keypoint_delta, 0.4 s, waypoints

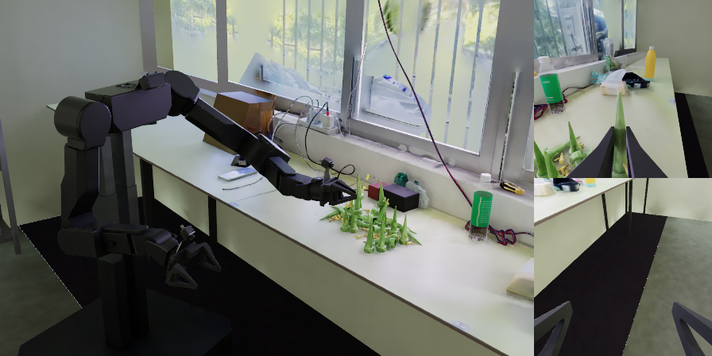R -162 782 1383, 80 34 -49, -53 2 -85, 99. L 260 655 1641, 84 -6 -53, -54 0 -84, 11. Base. Camera 829, 0 34 94, 100 0 0

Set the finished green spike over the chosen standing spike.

R500500500 L523504487507500511495500493
